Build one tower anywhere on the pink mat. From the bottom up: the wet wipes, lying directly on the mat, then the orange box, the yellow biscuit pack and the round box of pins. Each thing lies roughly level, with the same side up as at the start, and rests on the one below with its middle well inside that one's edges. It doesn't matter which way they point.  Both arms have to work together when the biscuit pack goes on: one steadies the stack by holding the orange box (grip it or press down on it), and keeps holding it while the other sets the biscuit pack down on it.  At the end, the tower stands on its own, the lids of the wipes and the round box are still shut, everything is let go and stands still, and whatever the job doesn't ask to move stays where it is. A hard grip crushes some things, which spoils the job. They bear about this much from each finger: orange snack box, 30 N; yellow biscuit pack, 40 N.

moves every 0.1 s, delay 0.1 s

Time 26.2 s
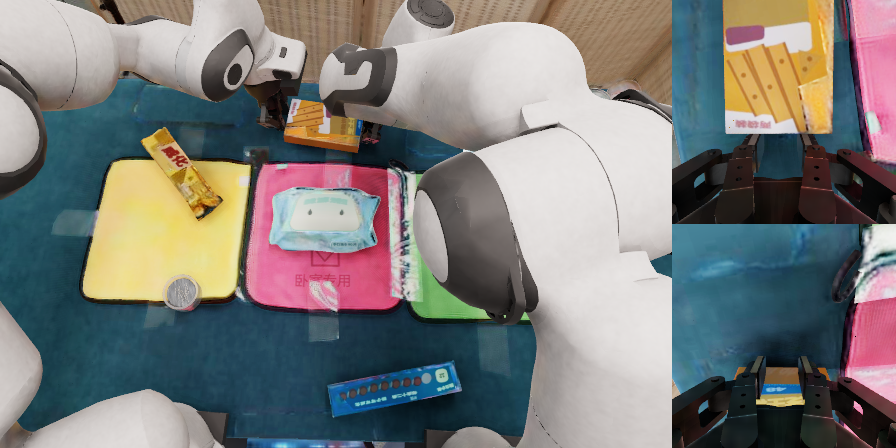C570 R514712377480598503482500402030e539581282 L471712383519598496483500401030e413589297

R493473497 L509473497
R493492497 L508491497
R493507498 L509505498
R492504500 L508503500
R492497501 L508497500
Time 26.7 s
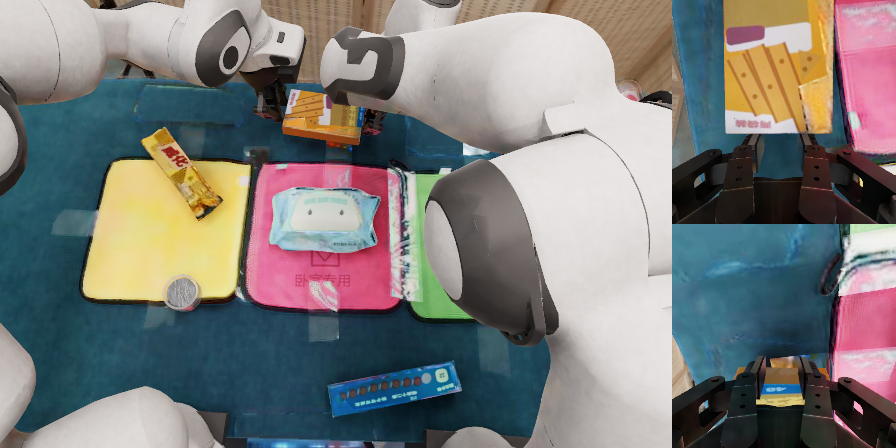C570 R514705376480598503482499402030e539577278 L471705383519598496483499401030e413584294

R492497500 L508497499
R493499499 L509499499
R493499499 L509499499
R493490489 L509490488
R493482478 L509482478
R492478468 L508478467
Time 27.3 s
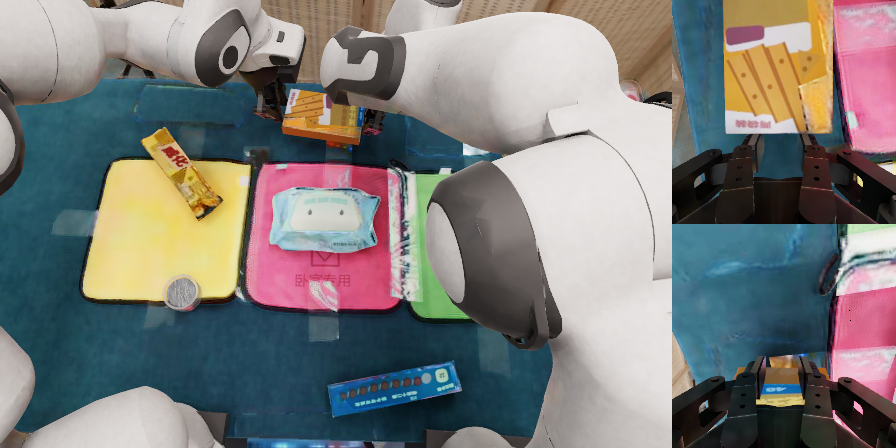C570 R514703374480598503482499402030e540575276 L472703381519598496483499402030e413582292

R492482465 L508482465
R493489468 L509488467
R494493467 L509492466
R493495466 L509494464
R493497465 L509496464
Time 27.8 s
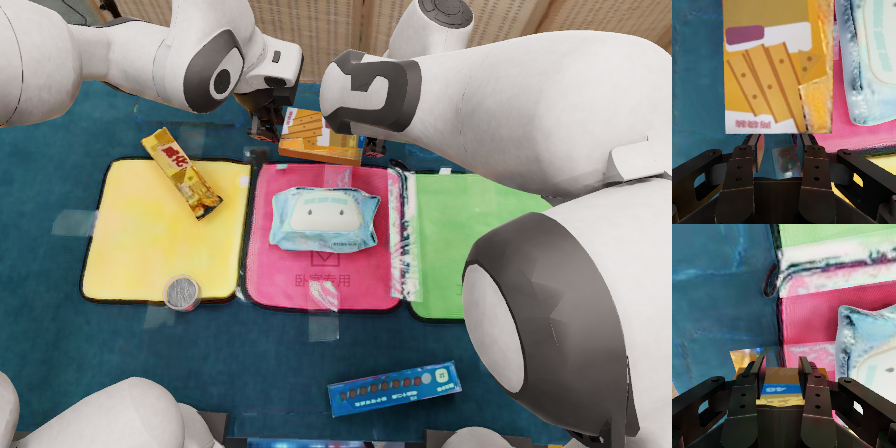C570 R514696357480598502483499402030e542565263 L471696364519598496483499402030e414570280

R493498465 L508497465
R493498465 L508498465
R493499465 L508499464
R493499467 L508499465
R493499471501499501500 L508499469
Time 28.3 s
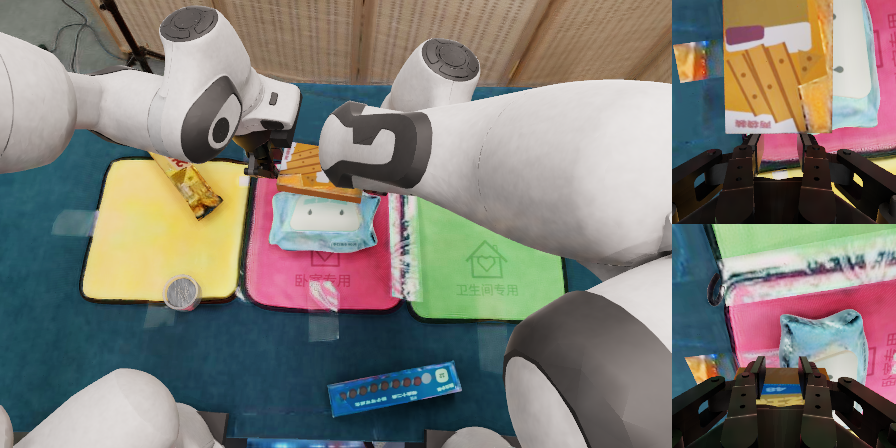C570 R513696340480598502482499402030e544558253 L471696346519598496483499402030e417561268

R493500475 L508500474
R493500480 L508500479501499498500
R493499488 L508499487
R492502492 L508503492
R493506495 L508506495
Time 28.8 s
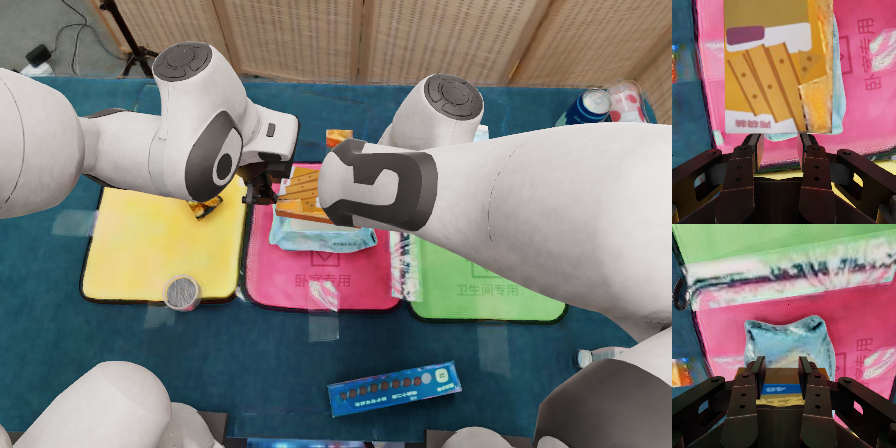C570 R513696329480598503483499401030e545556247 L471696336519598497484500401030e421557261

R493508495 L508508494
R492507495 L508507495
R492505496 L508506496
R493505496 L508506496
R493505496 L508506495
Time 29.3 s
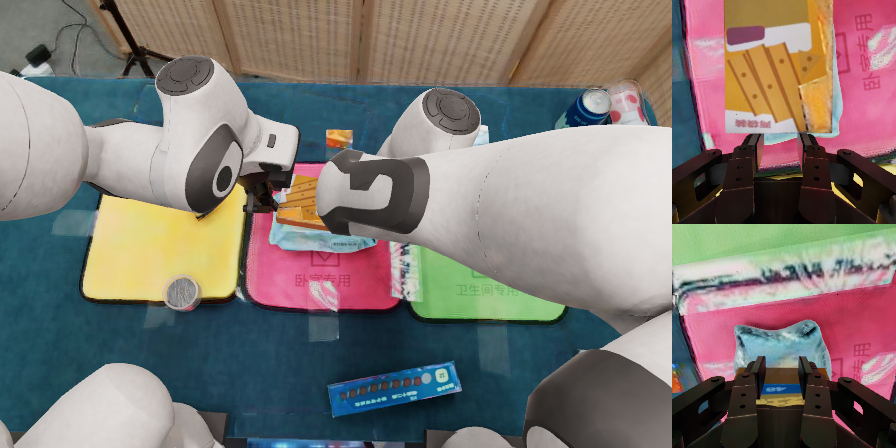C570 R513700327480598503483499401030e544556248 L471700334519598497484500401030e421558262

R492504497 L508505496
R492501498 L508502498
R493500500 L508500499
R493500500 L508500499
R493500500 L508500499
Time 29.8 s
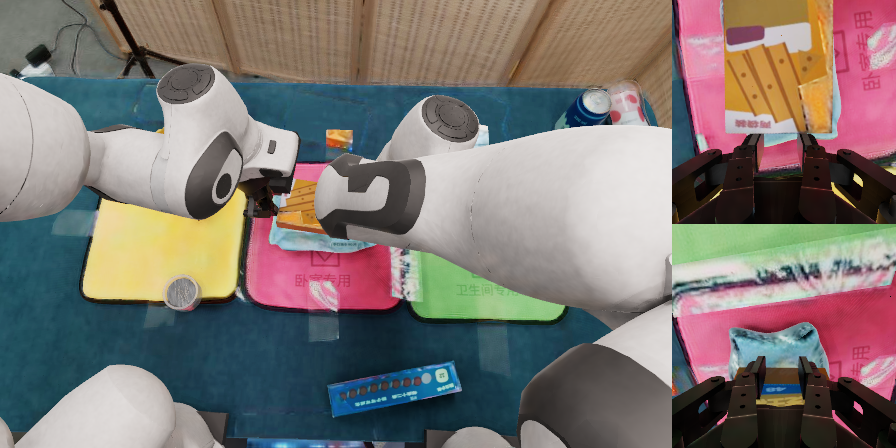C570 R513701326480598503483500401030e544557248 L471701333520598497484500401030e420558263

R493500500 L508500499
R493500500 L508500499
R493500500 L508500499
R493500500 L508500499
R501499498500499501514 L498497501500500499540
R509498497500499501514 L488494502500500499540
R511486497500500500511 L484477503500502500539
R510474498 L486468504501503502530
R504479498 L493473501500503503521
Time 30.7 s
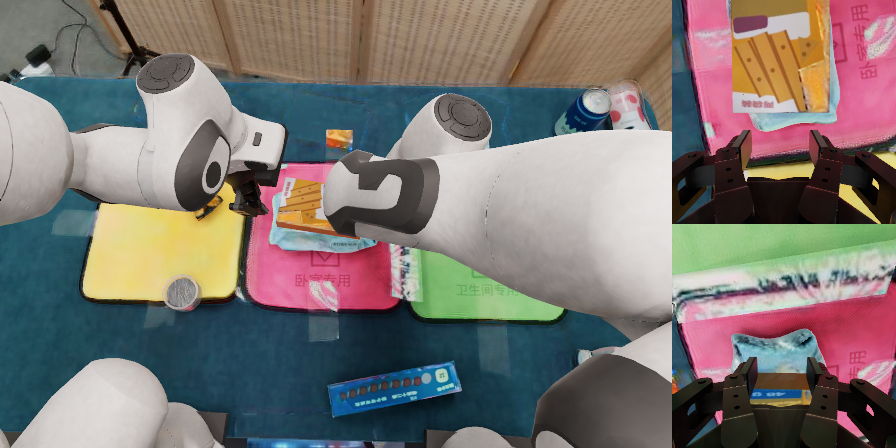C570 R516698326480598503484500401044e545556246 L466696334520598497482501402055e421557259

R498490498501500504500 L485489504500508503513
R494497500501500509500 L471497510501513502505
R493495502502500509500 L473499510501509501500
R492495502502499509500 L479503509501509501500
R491498500502499510500 L477505511502514503500
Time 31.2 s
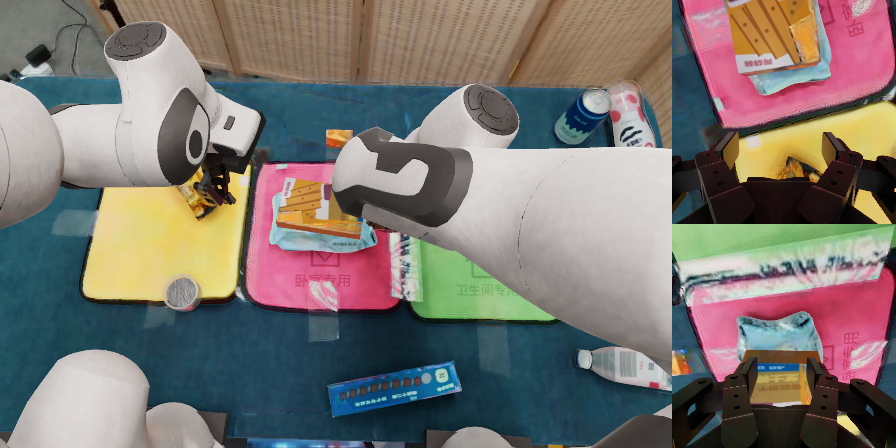C570 R514692326470595505484500401044e548554241 L456691338515599496467502406072e426554253

R492500500501500509500 L478505510501510502500
R493501502501500509500 L475505510500509501500
R490502503501500511500 L475506511502513503500
R493502503502500509500 L479504510501510503500
R495502502502500509500 L478506509501510502500
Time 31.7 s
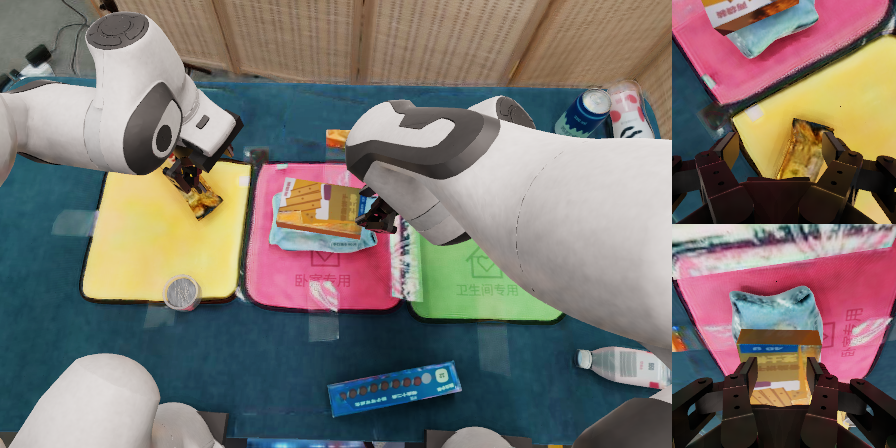C570 R510692326454589507484499401044e547554242 L443693344509600497447502415072e417557258

R490501501502500511500 L474506512502513503500
R492501502502500509500 L478504511501509503500
R496504503501500507500 L481505509501508501500
R493502501501500508500 L483504508501510502500
R493502502502500508500 L481504509501509502500
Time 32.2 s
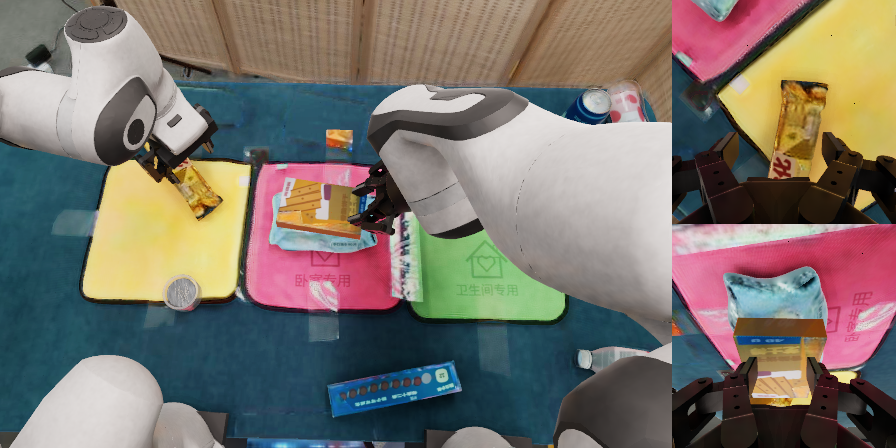C570 R506693327441580509484499401044e547555246 L432696349504600498432501427072e410559261

R498503502501500505500 L485504506501506501500
R496501501501500505500 L490503505501505501500
R496501501501500505500 L491502504501505501500
R498502501501500504500 L492502505500504501500
R498502501501500503500 L493502504500503500500
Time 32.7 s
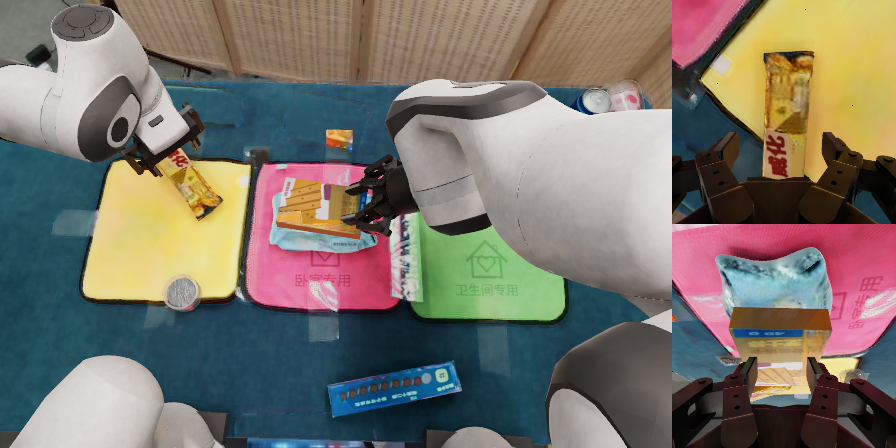C570 R504693327433574510484499401044e548556249 L425697351501600499424501435072e407561262

R498501502501500503500 L494502504500503501500
R498501500501500503500 L494502503501503501500
R499502501500500503500 L494502503501503501500
R499501501 L496502503
L498501502
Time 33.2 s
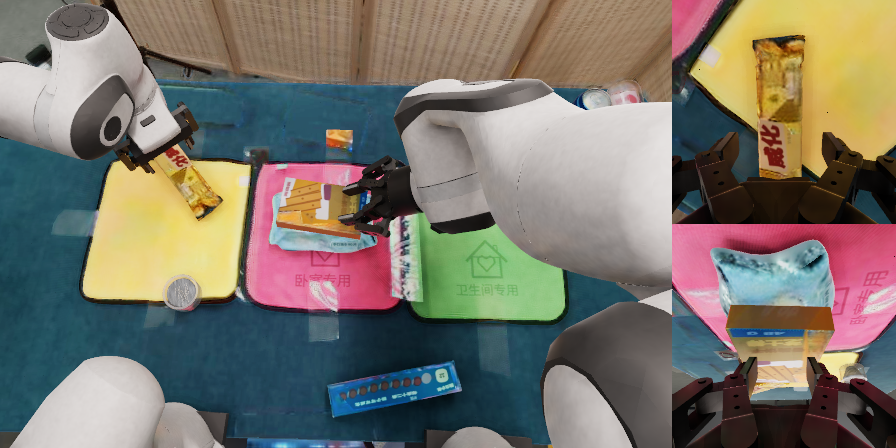C570 R502694328430570510485499401044e548557250 L422698353500600500421500439072e405562263

hold
hold
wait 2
R500503500 L500510500
R500506500 L500519501
R500508500 L500526502
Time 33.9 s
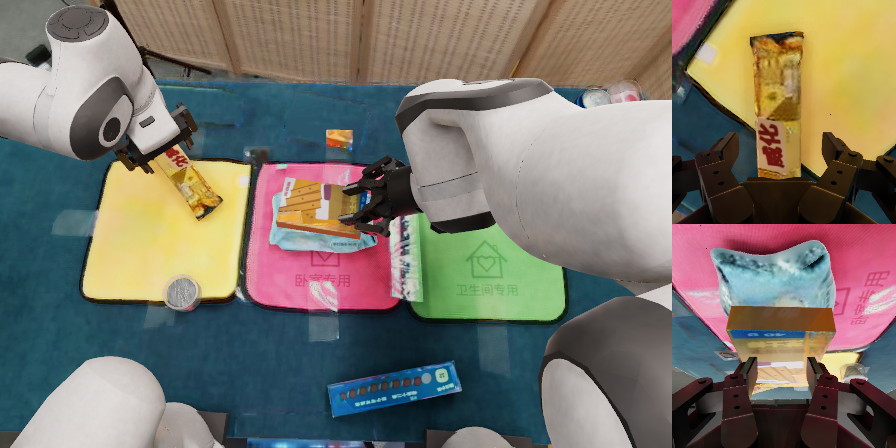C570 R502694328429570511485499401044e548557251 L422700353500600500421500439072e404563265

R500507501 L499522503
R499505502 L498517503
R499503501 L500511502
R500504501 L501509502
R500505500 L500508501
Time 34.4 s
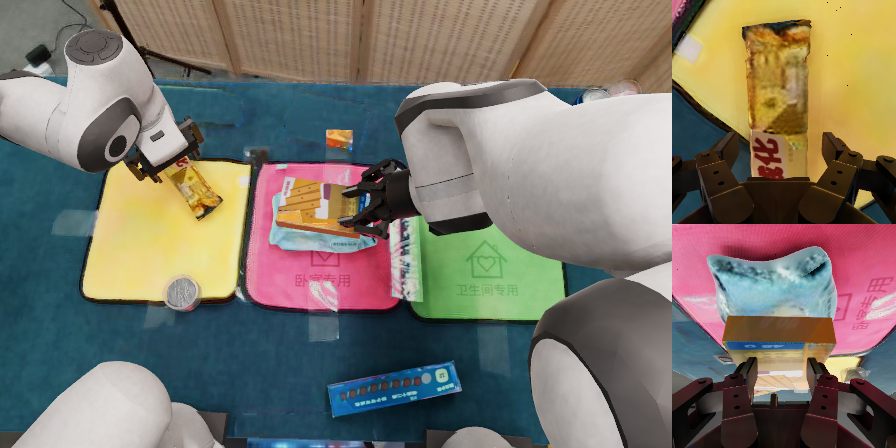C570 R502697328429570511485500401044e547558253 L422710354500600500421500439072e400569271

R500505500 L500508501
R500505500 L500508501
R500505500 L499507502
R500506500 L500507502
R500506500 L501506501500499500500
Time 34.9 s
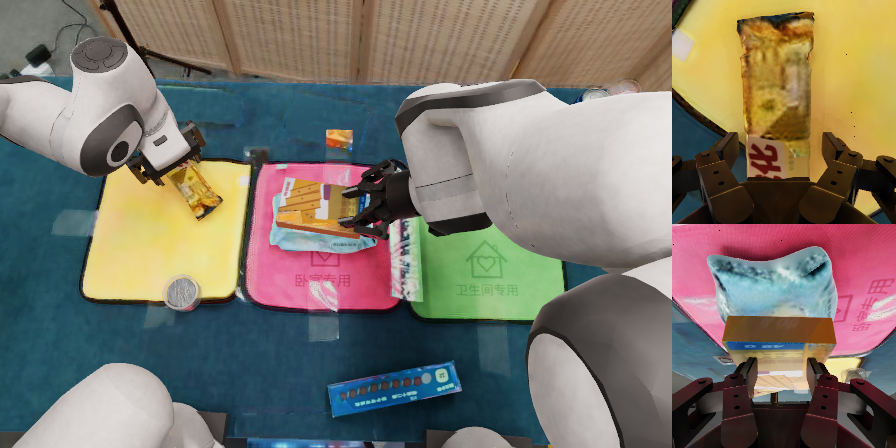C570 R502697328429570511485500401044e547558254 L421714354500600500421500439072e399571274

R500505500 L500503501
R500504500
R500503500
R500503500
R500503500
R500503500
R500503500
R500503500
R500503500 L501501500500500500472
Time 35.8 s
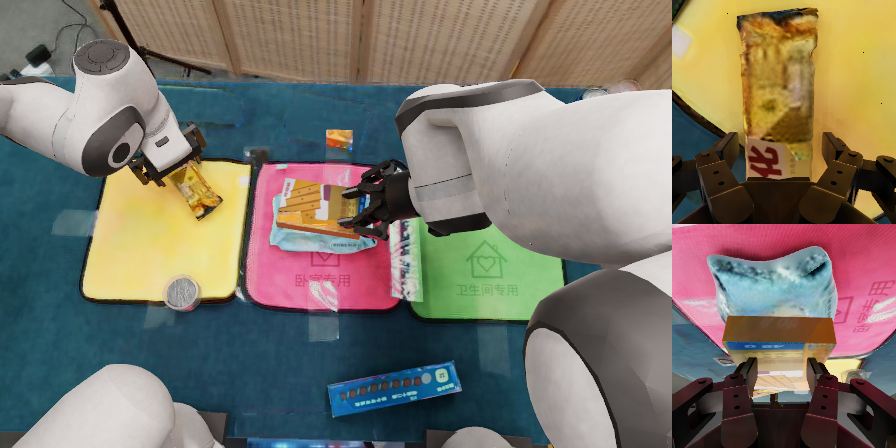C570 R502698328429570511485500401044e547559254 L421715354500600500421500438072e399572275

R500503500 L501501500500500500472
R500503500 L500502500500500500475
R500503500 L500501500500500500484
R500503500 L500501500500500500493
R500503500 L500500500
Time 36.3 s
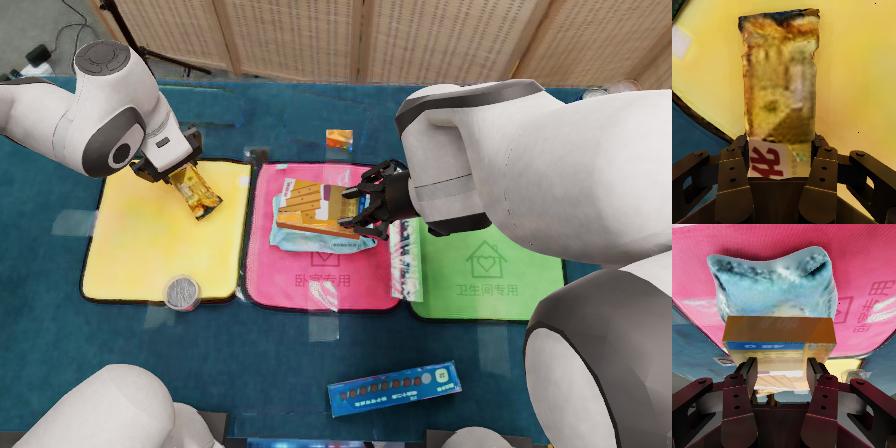C570 R502698328429570511485500401044e547559254 L422715354500600500421500438044e399571275

R500503500 L500494500
R500503500 L500487500
R500503500 L500481500
R500503500 L500481498
R500503500 L501486498
R500503500 L500489498
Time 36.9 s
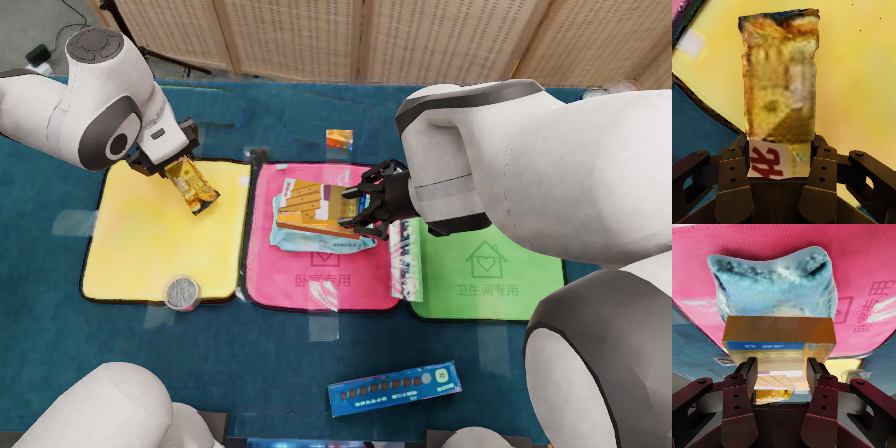C570 R502698328429570511485500401044e547559254 L422709355500600500421500438044e401568271

R500503500 L500490499
R500503500 L500491499
R500503500 L501491499
R500503500 L500491498
R501503500 L500491498
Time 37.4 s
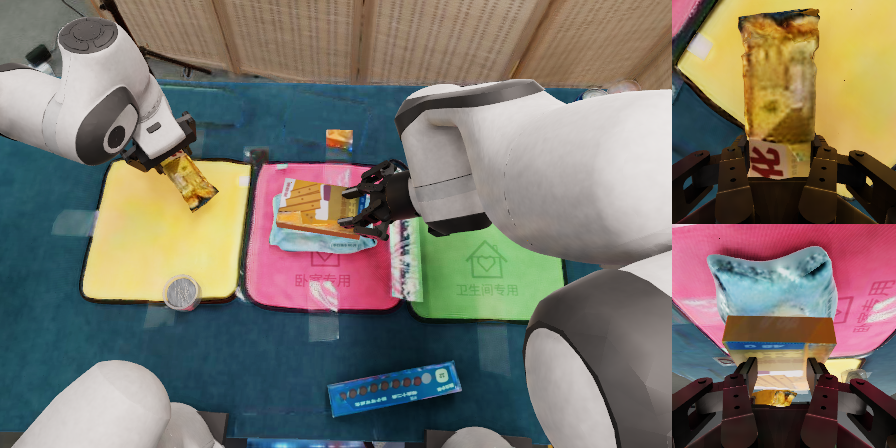C570 R502698328429570511485500401044e547559254 L422705355500600500421500438044e402566269

R501503500 L500495498
R500503500 L501498499
R500503500
R501503500
R501503500
R501503500
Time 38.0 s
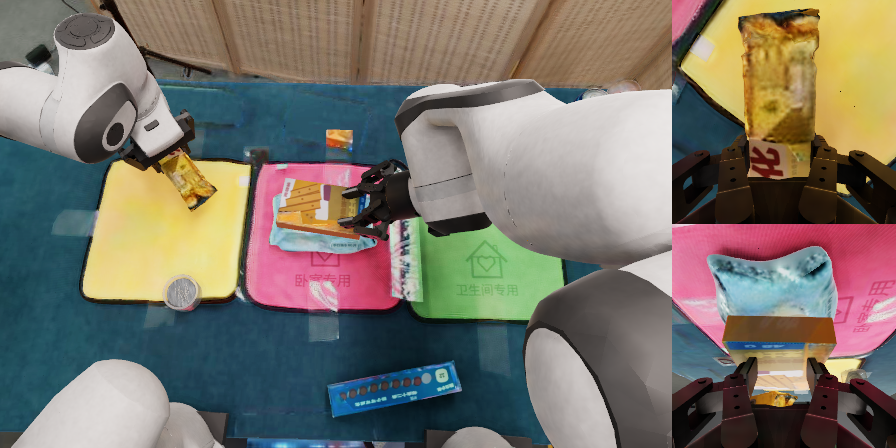C570 R502698328429570511485500401044e547559254 L422703354500600500421500438044e403565267

R500503500
R501503500
R501504500 L508490497500504500500
R501505500 L517480494500508500500
R501505500 L524475491500510500500
R500505500 L526476489500510500500
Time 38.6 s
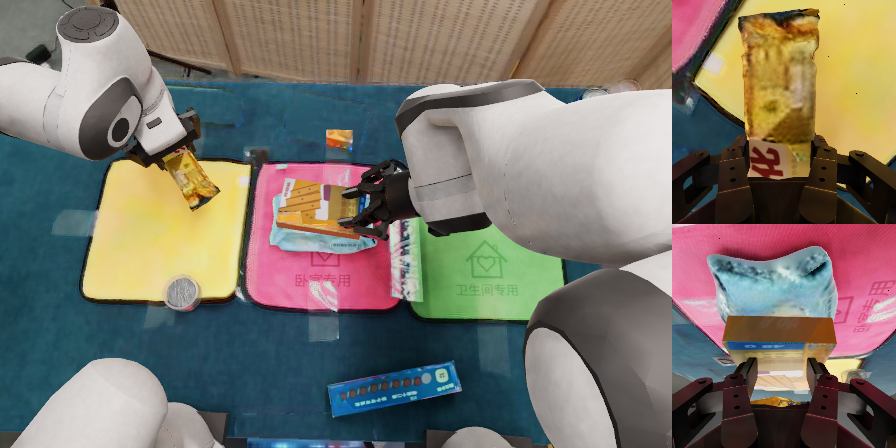C570 R502698328429570511485500401044e547559255 L426698353500600500416500445044e407562264

R500505500 L525480490500510499500
R501505500 L527484489500511500500
R501505500 L530487489500511500500
R501505500 L532490488500511500500
R501505500 L531494489500510500500
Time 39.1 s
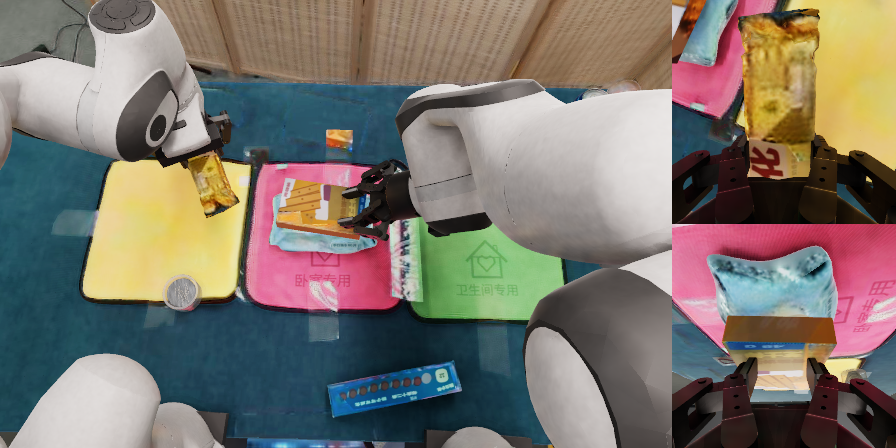C570 R502698328429570511485500401044e547559255 L442689347500600500407500464044e419556256

R501505500 L531498489500510500500
R501505500 L533500489500510500500
R501505500 L532500490500510500500
R501505500 L533500490501510500500
R501505500 L533501490501510499500
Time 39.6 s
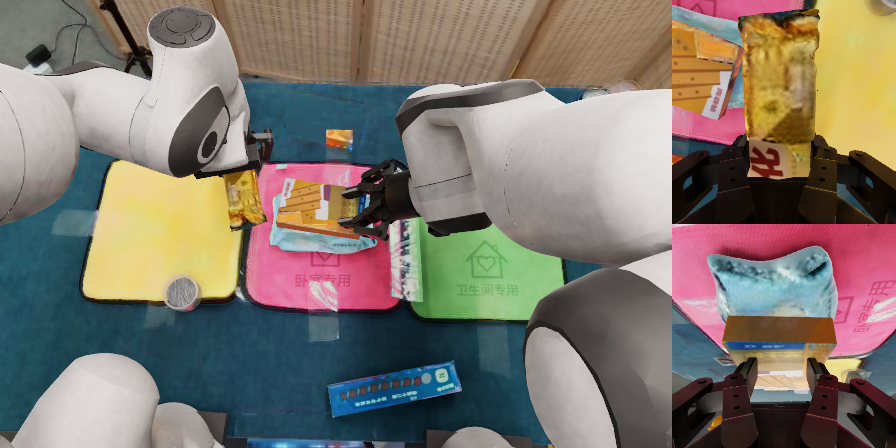C570 R502698328429570511485500401044e547559255 L459688341500600500402500483044e429554253

R501505500 L531502489501510500500
R501505500 L532502489500510500500
R501505500 L533501490500510500500
R501505500 L533502491500509500500
R501505500 L529502492500509500500
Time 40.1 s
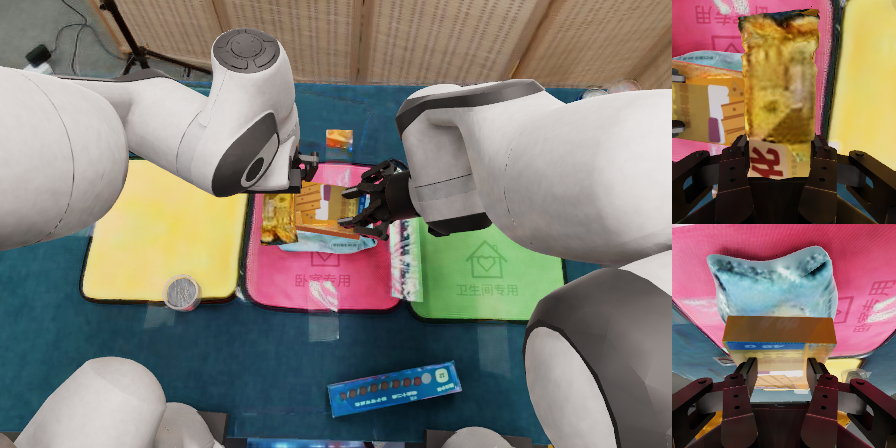C570 R502698328429570511485500401044e547559255 L476689334500600500400500502044e431554253

R501505500 L525502493500507500500
R501505500 L518502495500505500500
R501505500 L510501498500503500500
R501505500 L506506500
R501505500 L504509501501501500500
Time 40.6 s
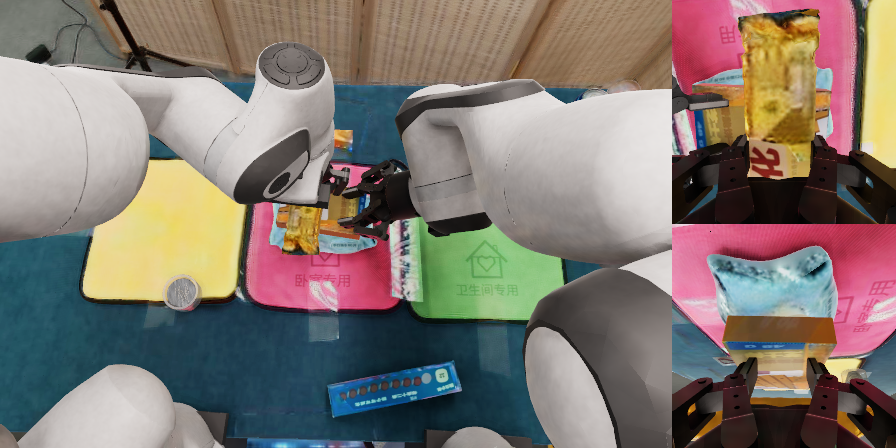C570 R502698328429570511485500401044e547559255 L486690331500600500401500512044e430555257

R501505500 L507511499
R501505500 L506508500501501500500
R501505500 L504506501
R501505500 L504506501500501499500
R501505500 L504507500
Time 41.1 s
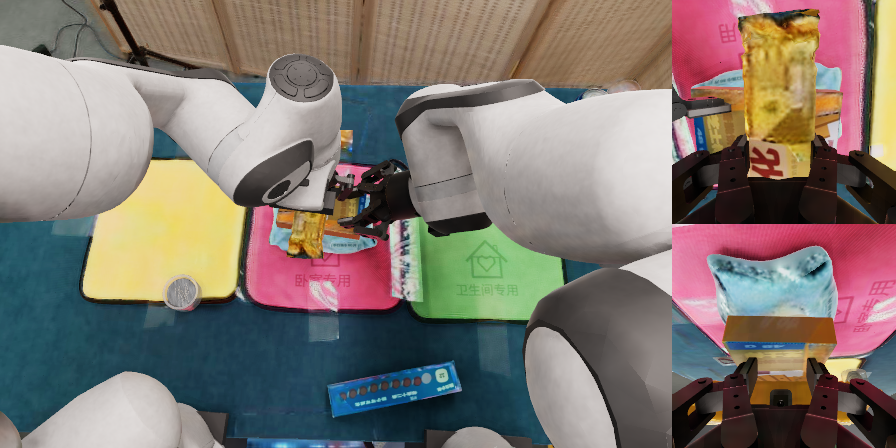C570 R502698328429570511485500401044e547559255 L488694330500600500401500514044e428557262

R501505500 L504507500500501500500
R501505500 L504505500
R501505500 L503501501
R501505500
R501505500
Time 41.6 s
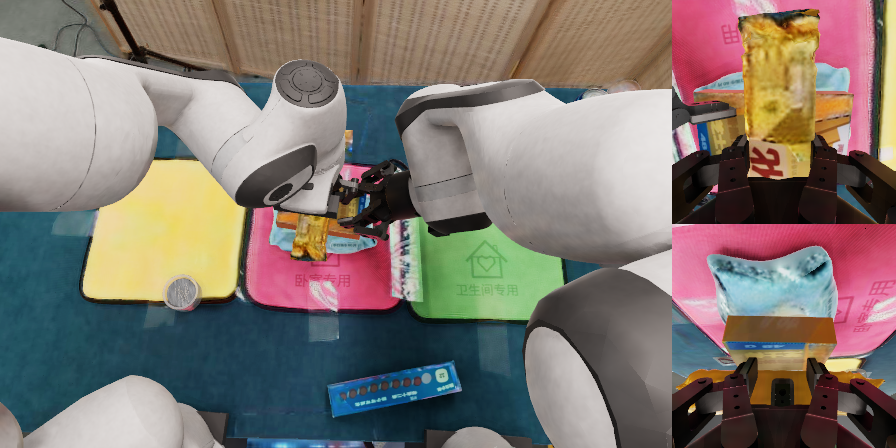C570 R502698328429570511485500401044e547559255 L490696330500600500401500515044e427559265

R501505500
R501505500
R501505500
R501505500
R501505500
R501505500 L500501500500500500526
R501505500 L500501500500500500526
R501505500 L500501500500500500523
R501505500 L500500500500500500515
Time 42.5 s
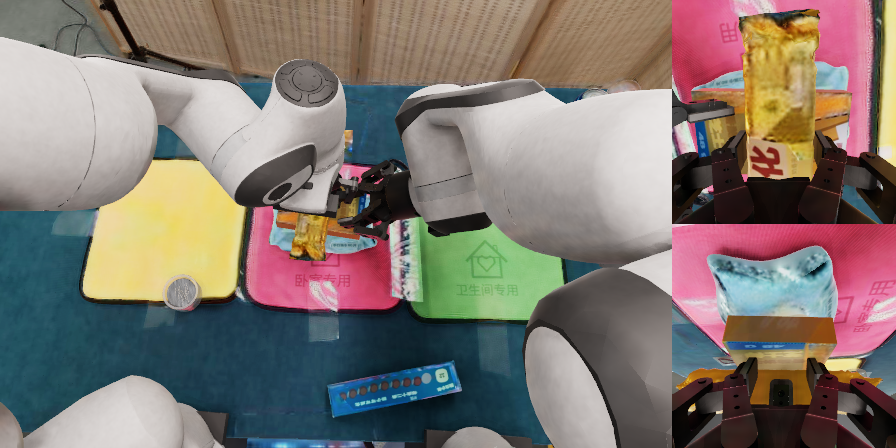C570 R502698328429570511485500401044e547559255 L489696330500600500401500516059e428558264

R501505500 L500487500500500500506
R501505500 L500475500
R501505500 L495468498
R501505500 L494481493
R501505500 L492490490498500500500
